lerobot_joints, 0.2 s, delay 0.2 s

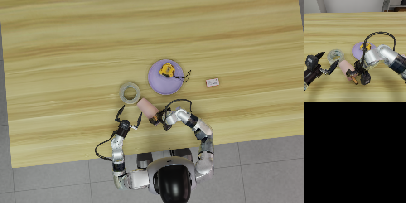R joints -57 -20 46 12 -52 -62 67, 257 31 84, 11 35 -93, 44 -85 -27, 83. L joints 11 29 11 -31 -26 23 -29, 292 149 173, 86 -50 -12, 50 86 3, 84. Camera 246 58 1412, 7 -1 -100, -10 -100 0
{"right_j1.pos": -56.7, "right_j2.pos": -20.3, "right_j3.pos": 46.1, "right_j4.pos": 12.3, "right_j5.pos": -51.8, "right_j6.pos": -61.8, "right_j7.pos": 67.1, "right_grip.pos": 98, "left_j1.pos": 10.6, "left_j2.pos": 28.6, "left_j3.pos": 11.0, "left_j4.pos": -31.3, "left_j5.pos": -25.9, "left_j6.pos": 22.8, "left_j7.pos": -29.4, "left_grip.pos": 100}

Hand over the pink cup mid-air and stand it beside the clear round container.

{"right_j1.pos": -58.9, "right_j2.pos": -17.8, "right_j3.pos": 49.8, "right_j4.pos": 11.1, "right_j5.pos": -61.5, "right_j6.pos": -64.5, "right_j7.pos": 65.0, "right_grip.pos": 100, "left_j1.pos": 10.6, "left_j2.pos": 28.6, "left_j3.pos": 11.0, "left_j4.pos": -31.3, "left_j5.pos": -25.9, "left_j6.pos": 22.8, "left_j7.pos": -29.4, "left_grip.pos": 100}
